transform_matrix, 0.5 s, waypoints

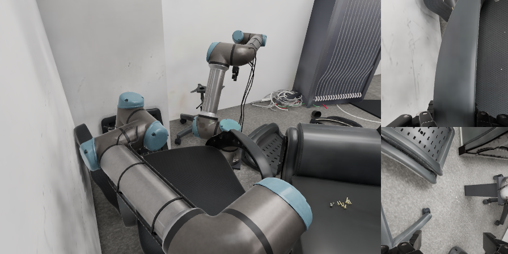R 25 -1040 551, 5 53 -85, 11 84 53, 88. L 348 105 657, 22 11 -97, -85 -47 -24, 51. Camera -29 683 1322, 17 -80 -57, -98 -21 0
right matrix: -0.993 0.107 0.051 0.025 0.118 0.840 0.530 -1.040 0.014 0.532 -0.846 0.551; gripper: 0.088
left matrix: 0.484 -0.848 0.216 0.348 -0.875 -0.471 0.114 0.105 0.006 -0.244 -0.970 0.657; gripper: 0.051

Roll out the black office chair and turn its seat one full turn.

right matrix: -0.993 0.108 0.051 0.025 0.118 0.840 0.530 -1.040 0.014 0.532 -0.846 0.551
left matrix: 0.628 -0.755 0.191 0.327 -0.778 -0.608 0.155 0.144 -0.001 -0.246 -0.969 0.656; gripper: 0.011
